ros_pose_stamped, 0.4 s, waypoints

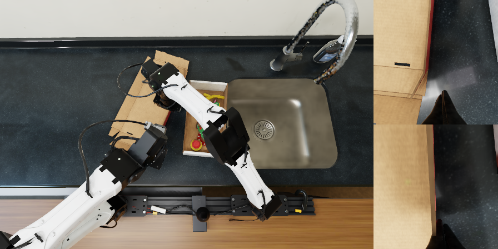R 368 69 29, 1 1 -100, -37 -93 -1, 2. L 192 114 81, 33 -14 -93, -37 -93 0, 0. Camera 90 1 780, 26 1 -96, 0 -100 -1
right_pose: {position: {x: 0.3683, y: 0.0685, z: 0.0290}, orientation: {x: -0.983, y: 0.186, z: -0.002, w: 0.003}}
right_gripper: {position: 0.0023}
left_pose: {position: {x: 0.1920, y: 0.1142, z: 0.0809}, orientation: {x: 0.966, y: -0.186, z: 0.177, w: 0.036}}
left_gripper: {position: 0.0000}

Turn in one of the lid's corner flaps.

right_pose: {position: {x: 0.3676, y: 0.0673, z: 0.0270}, orientation: {x: -0.983, y: 0.186, z: -0.002, w: -0.002}}
right_gripper: {position: 0.0000}
left_pose: {position: {x: 0.1929, y: 0.1193, z: 0.0387}, orientation: {x: 0.967, y: -0.187, z: 0.169, w: 0.031}}
